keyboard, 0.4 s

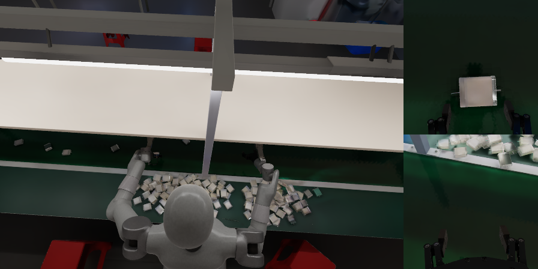R 330 1181 638, -18 57 80, 97 -1 23, 71. L -325 1336 681, -1 91 42, 100 0 4, 71. Camera 1371, 1 84 55, 100 -2 0

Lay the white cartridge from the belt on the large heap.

L> f9 w4
